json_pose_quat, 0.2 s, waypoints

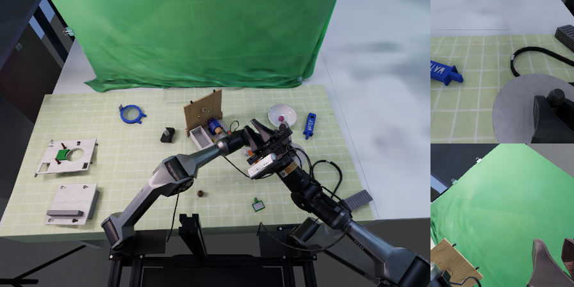R 225 -106 386, 74 62 26, 24 -61 76, 21. L 288 -295 123, 1 -87 -50, -100 -1 0, 12. Camera -136 -10 934, 49 0 -87, 1 -100 0
{"right": {"position": [0.225, -0.106, 0.386], "rotation": [0.082, 0.426, 0.436, 0.788], "gripper": 0.021}, "left": {"position": [0.288, -0.295, 0.123], "rotation": [0.353, 0.615, -0.609, 0.355], "gripper": 0.012}}

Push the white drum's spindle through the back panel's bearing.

{"left": {"position": [0.289, -0.294, 0.131], "gripper": 0.000}}
